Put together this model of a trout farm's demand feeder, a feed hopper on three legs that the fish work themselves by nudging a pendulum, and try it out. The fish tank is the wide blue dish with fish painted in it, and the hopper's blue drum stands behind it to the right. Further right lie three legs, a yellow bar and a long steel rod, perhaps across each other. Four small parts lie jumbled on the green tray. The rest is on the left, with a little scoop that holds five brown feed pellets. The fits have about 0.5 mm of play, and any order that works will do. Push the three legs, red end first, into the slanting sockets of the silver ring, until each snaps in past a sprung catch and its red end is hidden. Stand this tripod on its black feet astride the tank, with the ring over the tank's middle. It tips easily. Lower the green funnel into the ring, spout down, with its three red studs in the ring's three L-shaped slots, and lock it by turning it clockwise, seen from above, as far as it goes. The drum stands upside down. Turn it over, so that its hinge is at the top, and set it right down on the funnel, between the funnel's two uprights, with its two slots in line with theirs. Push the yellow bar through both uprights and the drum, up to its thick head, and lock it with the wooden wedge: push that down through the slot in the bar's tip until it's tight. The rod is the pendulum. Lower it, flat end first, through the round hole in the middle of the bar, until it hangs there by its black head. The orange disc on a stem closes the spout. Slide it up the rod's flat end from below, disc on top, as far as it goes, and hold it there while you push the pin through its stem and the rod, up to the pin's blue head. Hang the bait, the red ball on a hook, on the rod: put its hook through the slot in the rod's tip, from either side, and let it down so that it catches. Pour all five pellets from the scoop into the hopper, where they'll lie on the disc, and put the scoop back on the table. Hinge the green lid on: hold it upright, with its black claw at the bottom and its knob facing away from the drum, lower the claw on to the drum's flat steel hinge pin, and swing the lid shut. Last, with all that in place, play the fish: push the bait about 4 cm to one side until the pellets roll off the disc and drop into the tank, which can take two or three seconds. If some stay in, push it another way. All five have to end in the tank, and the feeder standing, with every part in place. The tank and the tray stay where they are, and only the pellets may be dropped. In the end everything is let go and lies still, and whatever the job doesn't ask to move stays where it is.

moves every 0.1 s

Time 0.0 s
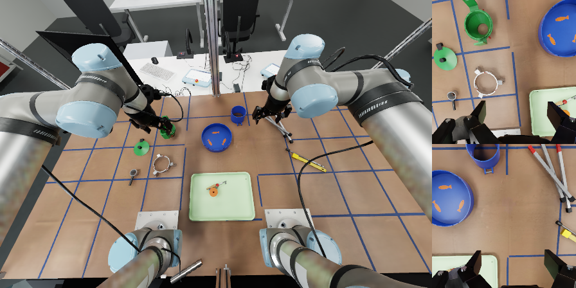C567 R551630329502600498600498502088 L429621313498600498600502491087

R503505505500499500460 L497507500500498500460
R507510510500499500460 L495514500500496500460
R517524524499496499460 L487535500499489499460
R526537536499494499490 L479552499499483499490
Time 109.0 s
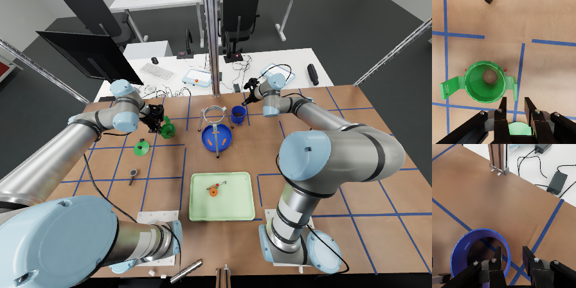C567 R539677405468586539578500563032 L401663343500600500513500401028

L502517500
L502526499
L503535499
L503540498
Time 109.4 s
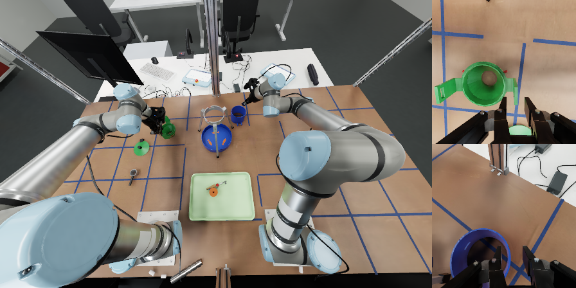C567 R539677405468586539578500563032 L401668343500600500513500401028

L503538499
L502533499
L502525499
L501518499
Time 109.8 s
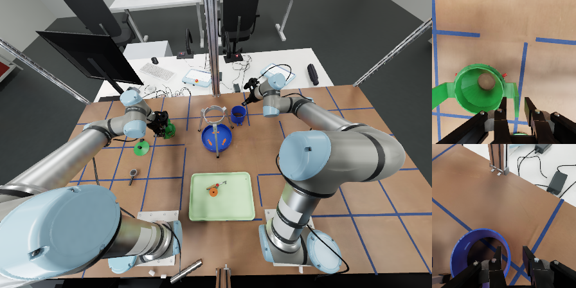C567 R539677405468586539578500563032 L402675343500600500513500401028

L501512499500500500472
L501508500500500500472
L501505500500500500472
L501504500
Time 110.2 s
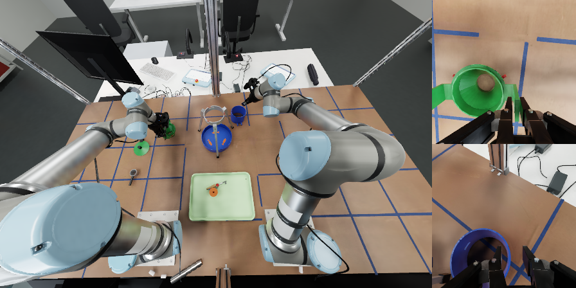C567 R539677405468586539578500563032 L402678342500600500513500401010

L501503500500500500487
L501502500499500500493
L501502499499500500493
L501502499499500500493
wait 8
L500497500
L501493500
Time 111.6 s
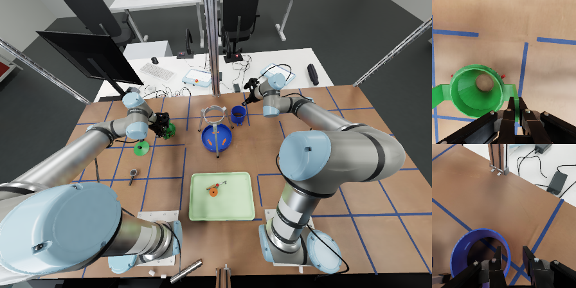C567 R539677405468586539578500563032 L402678342500600500513500401007

L507476503500503499493
L512459505501506500493
L524435510503511500493
L534418512503515500493
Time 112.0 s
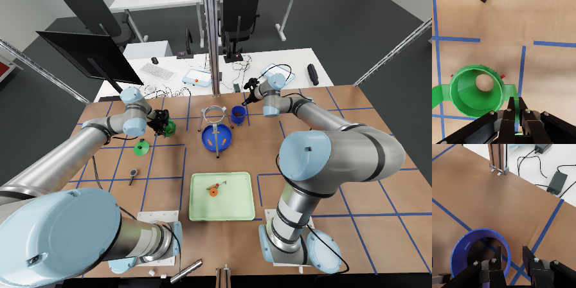C567 R539677405468586539578500563032 L405670343500600500508500400007

L544405513504520500493
L551396513504523500493
L556392510504526501493
L560390507504528501493
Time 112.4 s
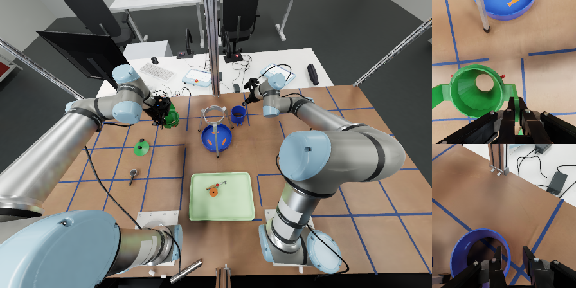C567 R539677405468586539578500563032 L416647347500600503490503400007

L564391503504531502493
L566392499503533502493
L571396494502537502493
L576400489501540502493
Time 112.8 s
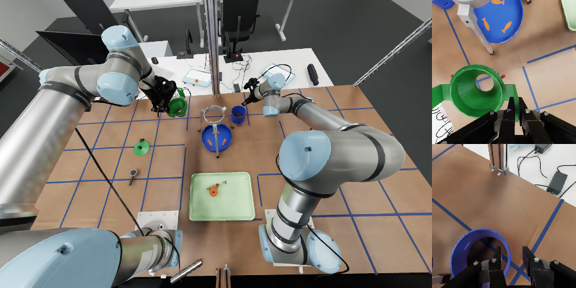C567 R539677405468586539578500563032 L432622348500600505464505407007

L584413485500545502493
L592426482498549502493
L593450482496549502493
L593471484495549502493
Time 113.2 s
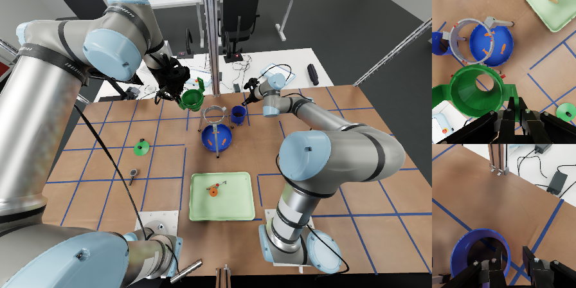C567 R539677405468586539578500563032 L453604344500600504431503427007

L577497488495540501493
L561518491496532501493
L540531495497520500493
L524538497498512500493
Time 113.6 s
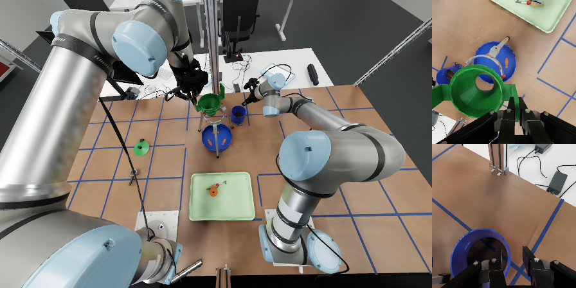C567 R539677405468586539578500563032 L469606342500600500414500450007

L513535498499506500493
L506530499499503500493
L503520499
L502511499
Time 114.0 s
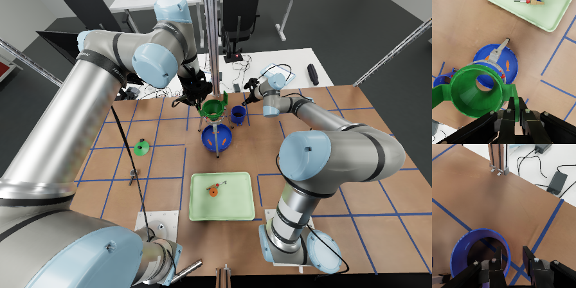C567 R539677405468586539578500563032 L471614342500600499412499453007

L501504499
hold
hold
L500498499
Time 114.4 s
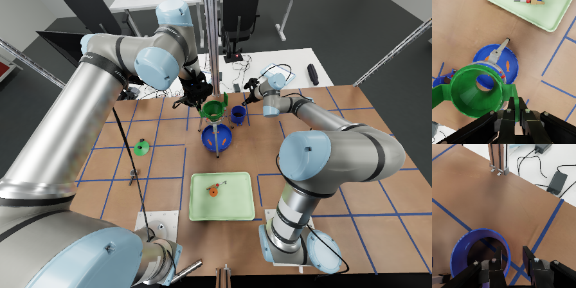C567 R539677405468586539578500563032 L471615342500600499412499453007

L500498500
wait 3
L500500500
L500501499
L500504498
L501506497
L501509497
L501512497
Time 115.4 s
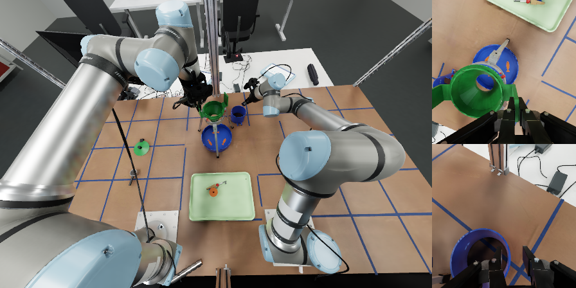C567 R539677405468586539578500563032 L472615341500600499412500453007

L501513498
L501515499
L500515499
L500515500
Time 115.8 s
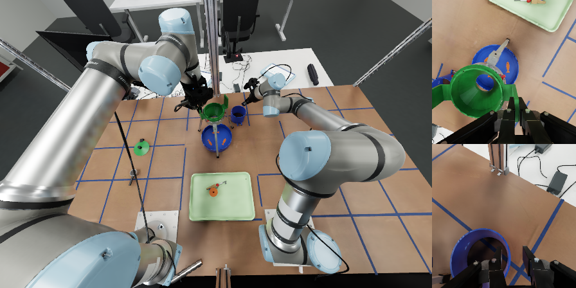C567 R539677405468586539578500563032 L472619341500600499412500453007

L500514500
L500513500
L500510500
L500508500
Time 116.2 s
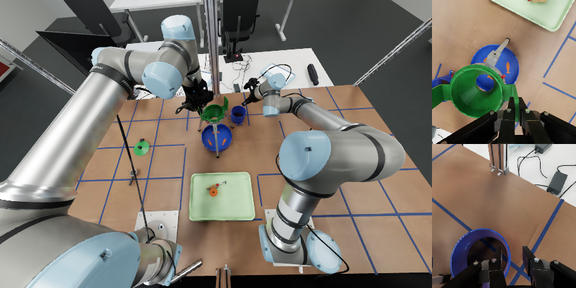C567 R539677405468586539578500563032 L472621341500600499412500453007

L500505499
L500504499
L500502499
hold
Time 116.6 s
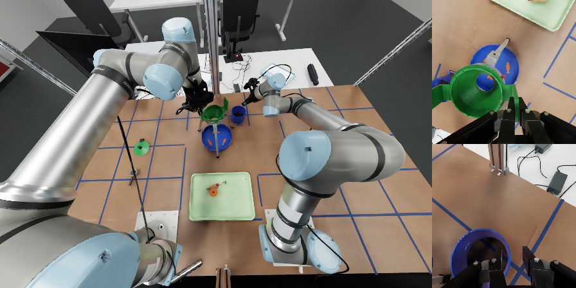C567 R539677405468586539578500563032 L472622341500600499412500453007

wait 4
L499500501500502501493
L499500502500503501493
L498500505500507501493
L497500507500511500493
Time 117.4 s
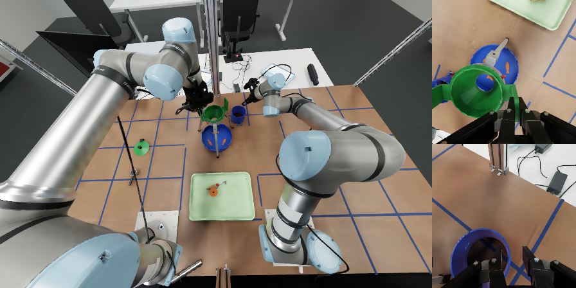C567 R539677405468586539578500563032 L472622341499600500410499455007

L497501510500516500493
L496501513500519500493
L495501514500521500493
L496501516500522500493
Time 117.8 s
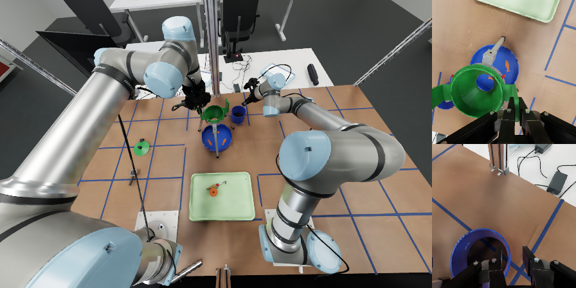C567 R539677405468586539578500563032 L471622343499600500406499467007

L496501516500523500493
L497501516500524500493
L497501516500522500493
L498501515500521500493
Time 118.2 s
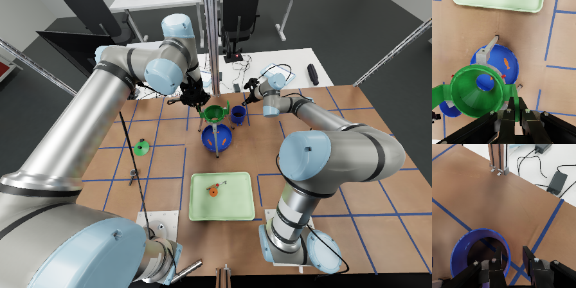C567 R539677405468586539578500563032 L470622347499600500401499488007

L499501512500517500493
L499501510500513500493
L499501507500509500493
L499501505499505500493
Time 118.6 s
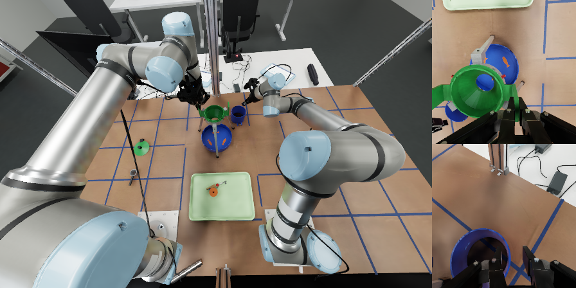C567 R539677405468586539578500563032 L470622349499600500400499500007

L499501503
L499501502
hold
hold
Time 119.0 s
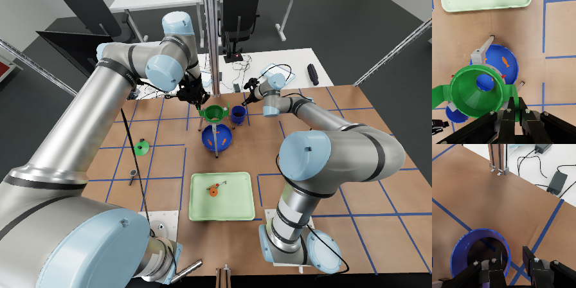C567 R539677405468586539578500563032 L470622350499600500400499502007

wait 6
R500503500
R500507500
R499517499
R499528499
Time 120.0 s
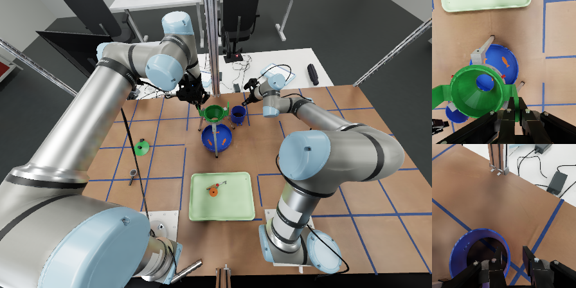C567 R539678405468586539578500563032 L470622350499600500400499502007

R498536498
R498540498
R498537498
R499533499
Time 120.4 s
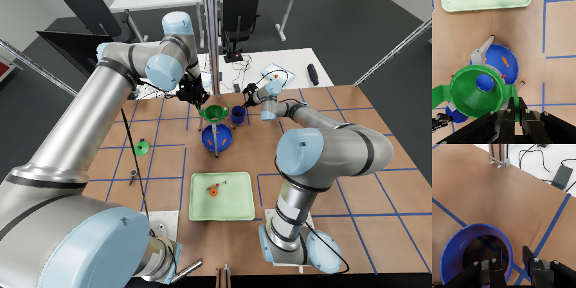C567 R539686405468586539578500563032 L470622350499600500400499502007

R499525499
R500518499
R500512499500500500468
R500508499500500500468
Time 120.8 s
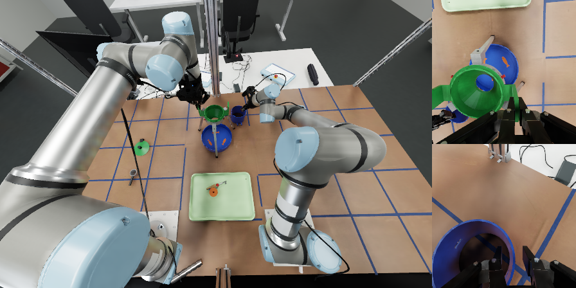C567 R538691404468586539578500563032 L470623350499600500400499502007

R500505499500500500468
R500503499
R500503499499500500484
R500502499499500500494
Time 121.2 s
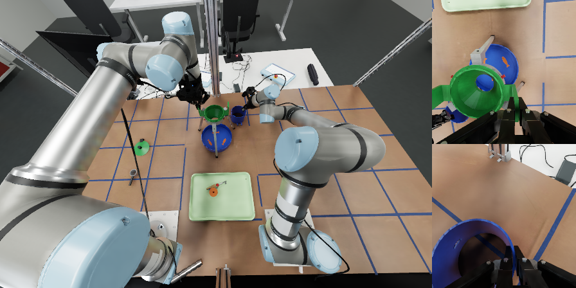C567 R538692404468586539578500563006 L470623350499600500400499502007

R500502499499500500494
R500502499499500500495
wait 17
L500500500500500500523
L500500500500500500523
L500500500500500500523
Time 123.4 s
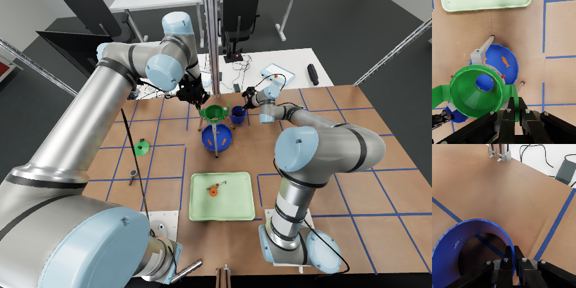C567 R538692404468586539578500563006 L470623350499600500400499502012

L500500500500500500523
L501499500500500500512
hold
hold
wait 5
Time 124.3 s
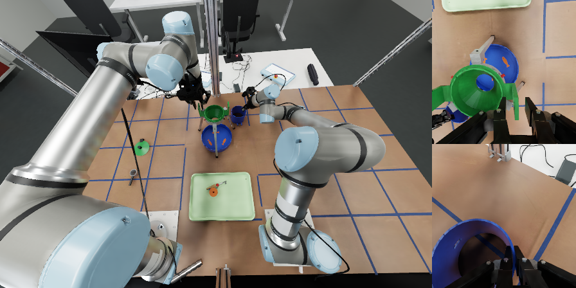C567 R538692404468586539578500563006 L470622350499600499400499502030

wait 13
R500498500 L499497500
R500494500 L499492500
R501481498498501501495 L500480498500498498500
R502468496497502502495 L500468496500496496500
R507447487491507508495 L503456489499488488500
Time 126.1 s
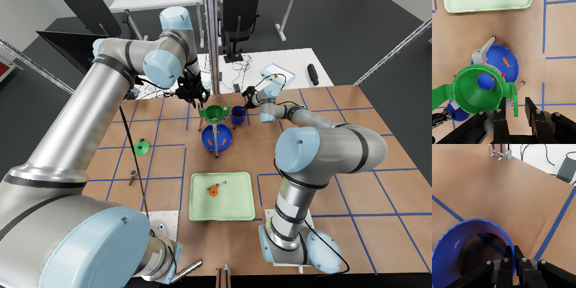C567 R539690403468587537578502563006 L470619350501600499400501500030

R511429480486512513495 L504446482498480480500
R515416465476520520495 L507441472495469468500
R518406454468526525495 L510440464493459458500
R517399443462530528495 L513444457489453451500
